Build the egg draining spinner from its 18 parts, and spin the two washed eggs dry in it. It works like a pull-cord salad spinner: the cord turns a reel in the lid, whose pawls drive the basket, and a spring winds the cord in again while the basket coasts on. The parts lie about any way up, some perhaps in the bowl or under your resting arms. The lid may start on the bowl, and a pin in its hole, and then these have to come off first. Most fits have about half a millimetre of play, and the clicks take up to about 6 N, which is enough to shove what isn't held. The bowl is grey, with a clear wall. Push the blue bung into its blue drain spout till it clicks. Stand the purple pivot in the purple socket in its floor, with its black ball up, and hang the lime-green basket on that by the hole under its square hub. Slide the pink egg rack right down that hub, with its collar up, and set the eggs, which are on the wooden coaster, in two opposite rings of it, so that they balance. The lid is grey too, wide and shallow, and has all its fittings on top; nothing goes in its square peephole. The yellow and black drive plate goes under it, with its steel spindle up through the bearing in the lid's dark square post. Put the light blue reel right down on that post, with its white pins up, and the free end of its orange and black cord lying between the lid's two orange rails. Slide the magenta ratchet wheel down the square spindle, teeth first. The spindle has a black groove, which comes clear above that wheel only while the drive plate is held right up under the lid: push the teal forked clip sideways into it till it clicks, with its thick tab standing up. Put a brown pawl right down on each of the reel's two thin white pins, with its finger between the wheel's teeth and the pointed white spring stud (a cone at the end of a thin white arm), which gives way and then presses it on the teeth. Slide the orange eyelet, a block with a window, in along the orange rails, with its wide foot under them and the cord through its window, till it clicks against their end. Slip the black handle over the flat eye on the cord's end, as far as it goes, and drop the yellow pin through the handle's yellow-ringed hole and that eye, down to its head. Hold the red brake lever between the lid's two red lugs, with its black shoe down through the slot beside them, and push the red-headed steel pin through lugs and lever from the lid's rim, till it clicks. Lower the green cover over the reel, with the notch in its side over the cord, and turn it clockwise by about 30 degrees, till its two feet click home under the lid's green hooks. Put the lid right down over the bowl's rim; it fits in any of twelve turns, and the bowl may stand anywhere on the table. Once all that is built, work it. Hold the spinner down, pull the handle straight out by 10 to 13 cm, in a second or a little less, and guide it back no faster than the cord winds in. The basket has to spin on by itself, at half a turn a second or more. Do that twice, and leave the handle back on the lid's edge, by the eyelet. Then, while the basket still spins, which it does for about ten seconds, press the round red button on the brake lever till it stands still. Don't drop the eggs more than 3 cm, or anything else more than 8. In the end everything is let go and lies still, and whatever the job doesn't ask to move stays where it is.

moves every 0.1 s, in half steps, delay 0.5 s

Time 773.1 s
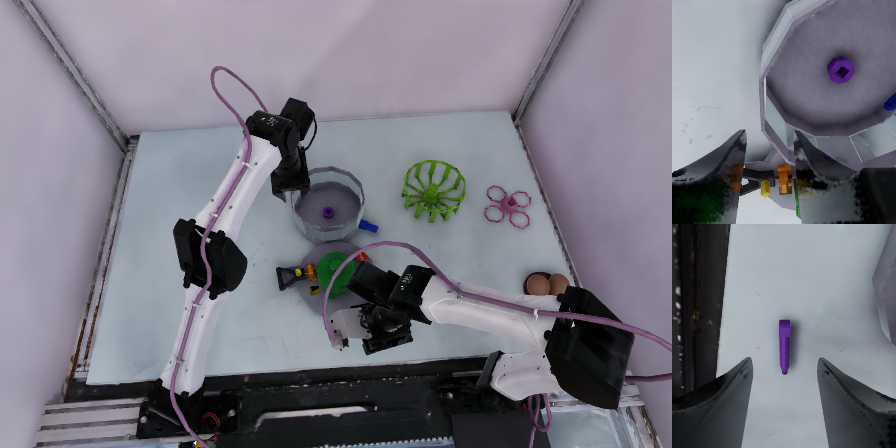C560 R521718309476597493468499595044 L469701385497596527599499513032

R492538499 L500506500
R492534499 L500504500
R490530501
R488524503
R490522503
R492524503
R494524504
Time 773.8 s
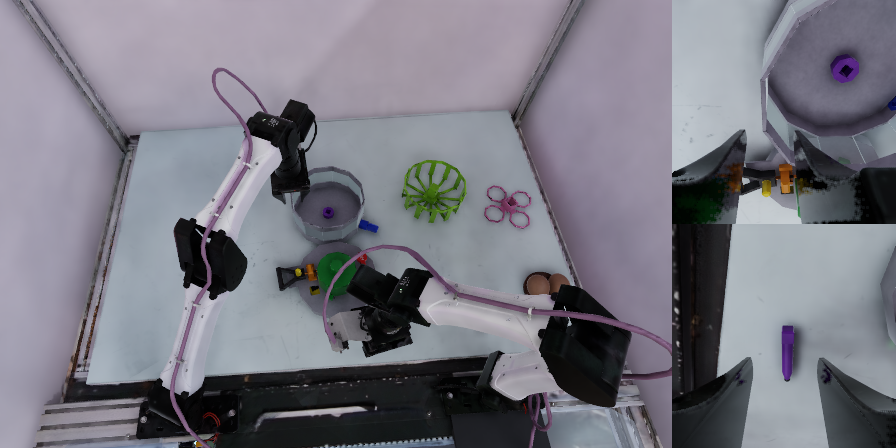C560 R521720308477597493468500595044 L469702384496597526599500513032

R494524504
R494524502 L500504500
R494518502 L500506498
R496514502 L498506498
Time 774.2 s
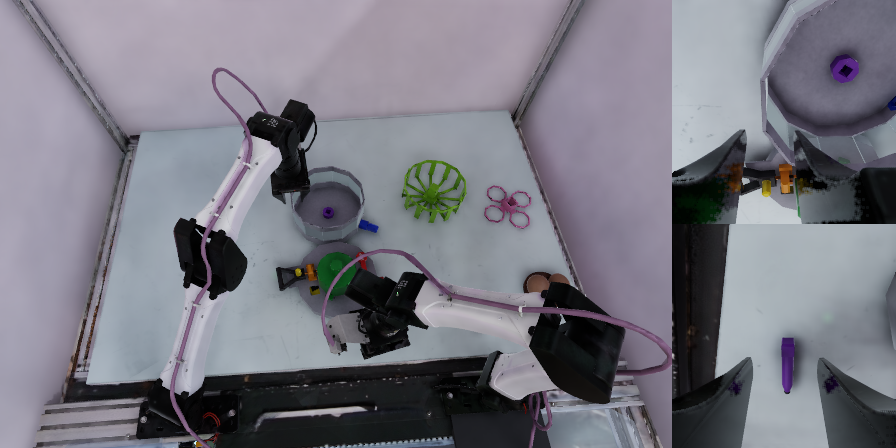C560 R520723308477597493468499595044 L469702385497596526599500513032

R496512502 L498504498
R498510502 L500504498
R500510502
R500510502 L498504498
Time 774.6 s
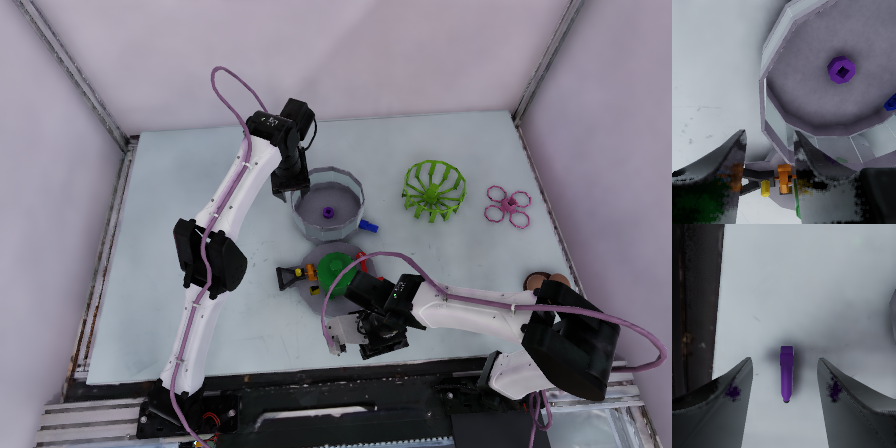C560 R520725308477597493468499595044 L469701385497596527599500513032

R500510502
R500506502
L500496502
L502494504
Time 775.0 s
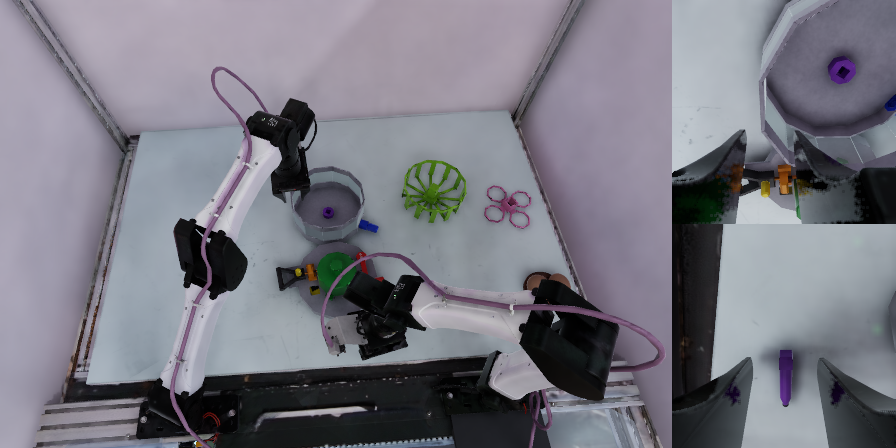C560 R519726308476597493468499595044 L469701385497596527599500513032

L502494504
L502494504
L502494504
L502494504
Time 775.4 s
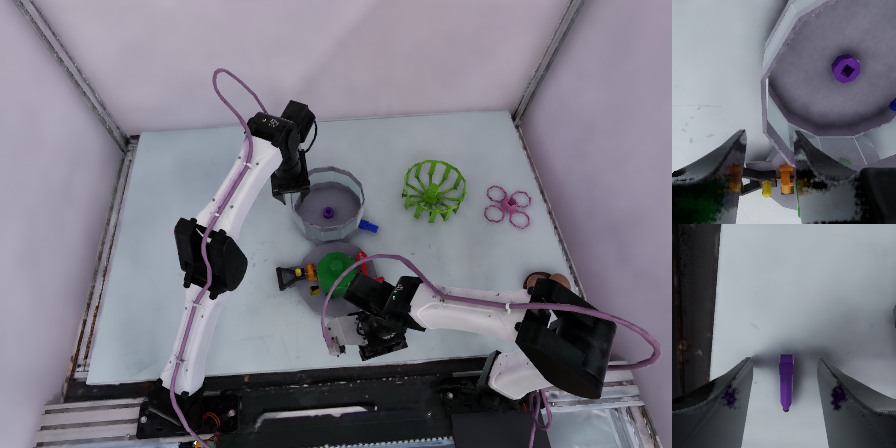C560 R520727308476597493468499595044 L469703384496597525599501513032

L502496502
hold
hold
hold
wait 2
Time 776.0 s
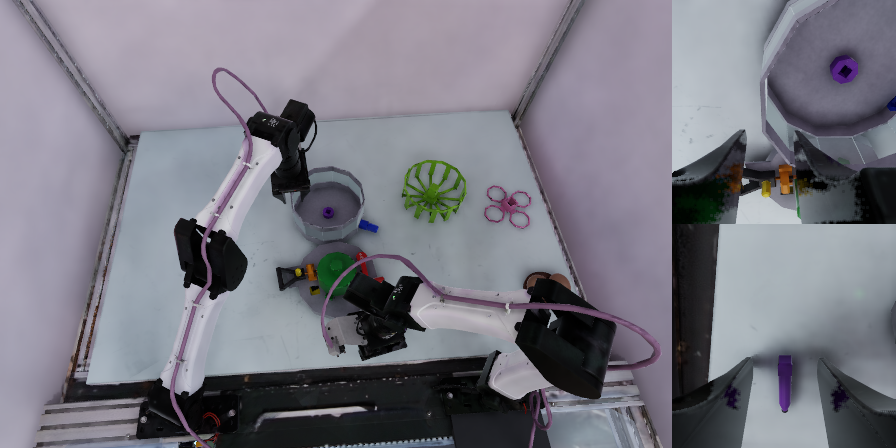C560 R519727308476597494468498595044 L469702385497596527599500513032

hold
hold
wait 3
R500500498498500500460
R500500498498500502460
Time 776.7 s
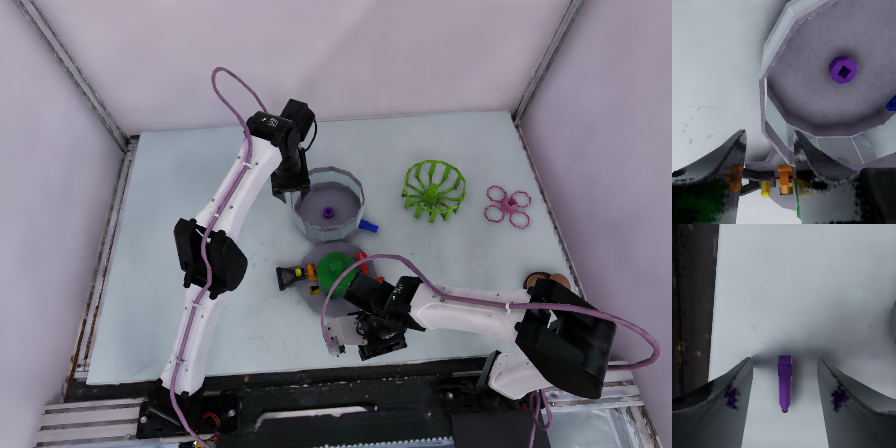C560 R519727308476597494468498595044 L469702385497596526599500513032

R500500498498500500469
R500500496498500500491
R498500496498498500491
R500500498498500500491
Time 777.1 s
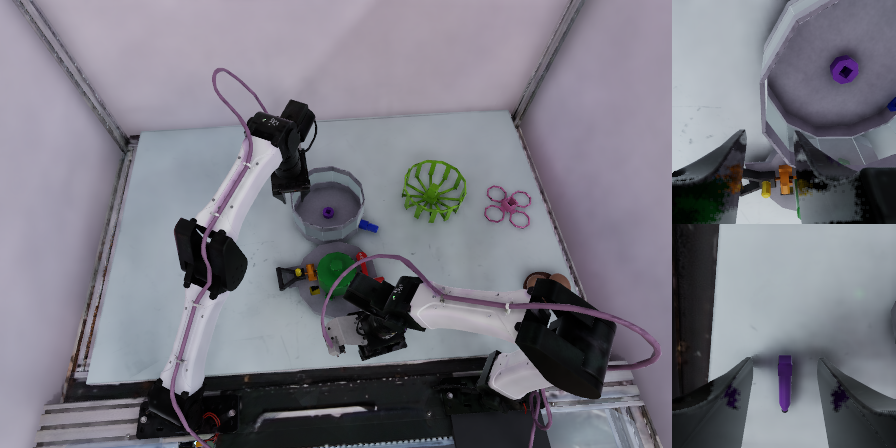C560 R519727308476597494468498595037 L469702385497596526599500513032

R500490498 L500500500
R500478498 L498502500
R506458502496502502491
R511438507496506502491 L500496500
R524430526490518505491 L502486504
R539434541485528507491 L502484504
R537454533484522505491 L500484502
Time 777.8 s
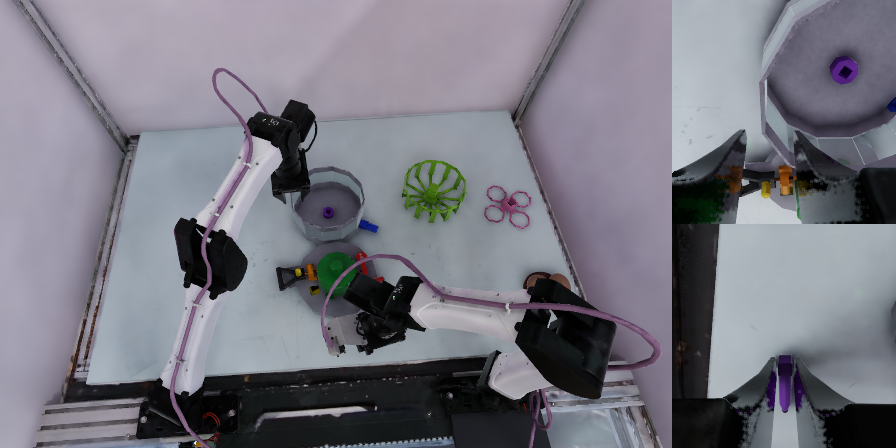C560 R519727308476597493468499595009 L469703385496597526599500513032

R546462530480524502491 L500484502
R546460530478524504491 L500484502
R532462525481518507491 L500486502
R529458536479524506491 L507468489514508503500
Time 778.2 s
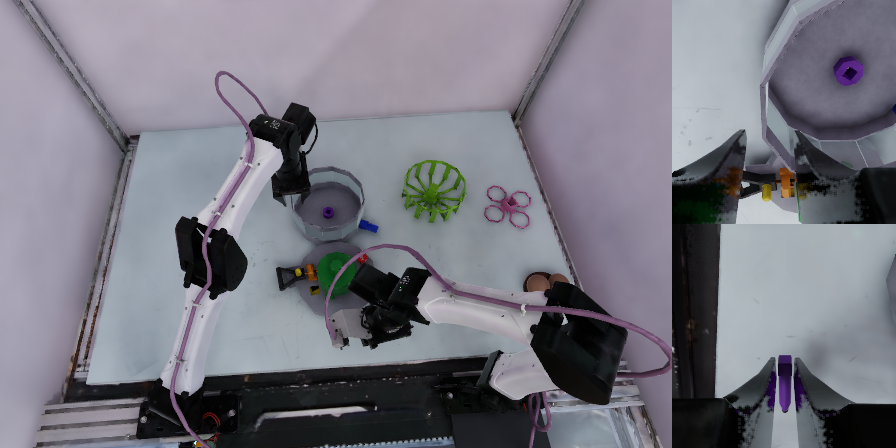C560 R523721310476597492474502597009 L469704384496597525599501513032

R523458536475526506491 L512452473525518508500
R513456539469532508491 L517440459535526513500
R509460539467538505491 L527430464545532514500
R496462528465538505491 L530442480551532514500
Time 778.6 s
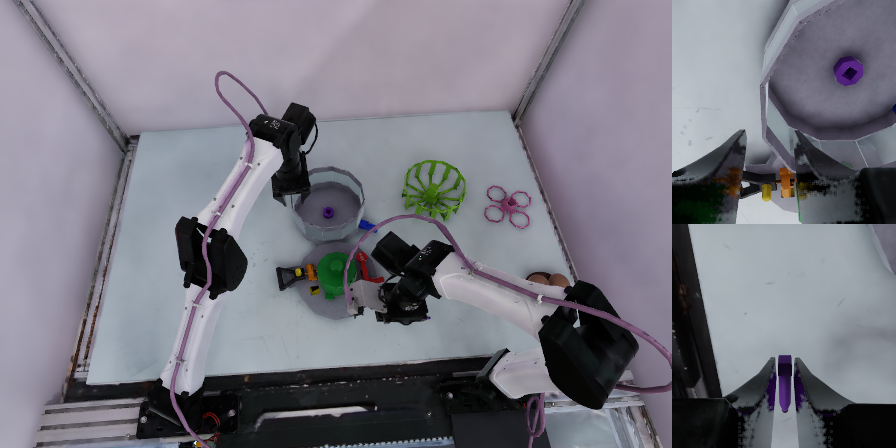C560 R532717316475596488492511599009 L469704384496597525599501513032

R486460523463540505491 L521466484549530518500
R478458526463546507491 L517486485544530522500
R475456532463548507491 L517490485544530522500
R471454532463550505491 L519486486547530520500
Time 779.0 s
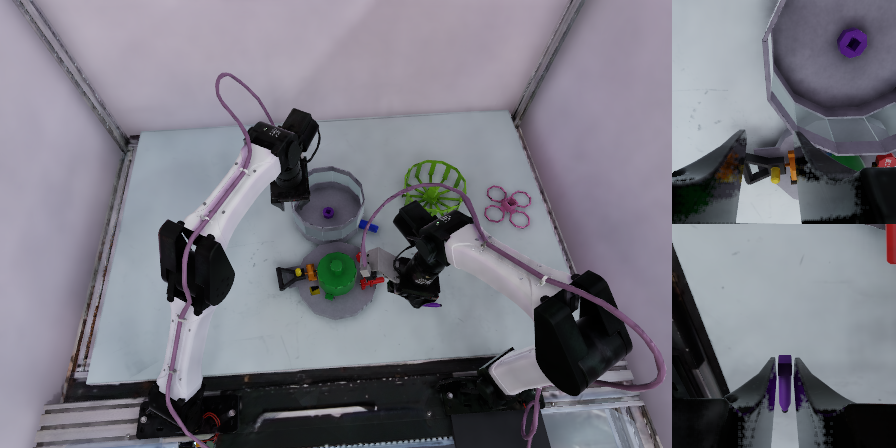C560 R536712324470594484509520598009 L470697377495594533600504505032

R469454532461550505491 L519480484549530520500
R465452531461550505491 L519476484549528520500
R467452531461552507491 L521474484549528520500
R467452531461552507491 L522476482549528520500
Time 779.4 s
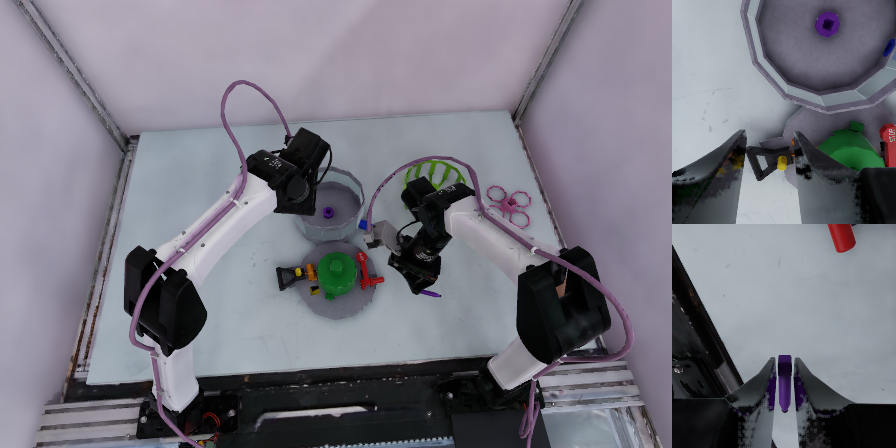C560 R535708330465591477527533591009 L474689369497585553599510490032

R467452531459552507491 L520478480549528520500
R465452533459552507491 L520476478549526520500
R463452533459552507491 L522474478549526518500
R461454531459554505491 L524472476549526518500
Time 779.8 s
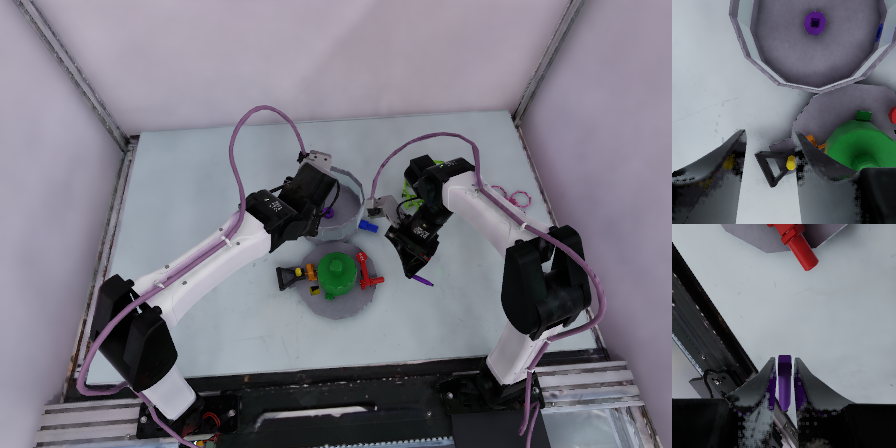C560 R532703338458587474545545577009 L477686362501572569595521477032

R459452531459554505491 L522472474547526520500
R457454533461554507491 L522470474547526520500
R455456532461554507491 L524466472547526518500
R441454537461552507491 L522468472547524518500
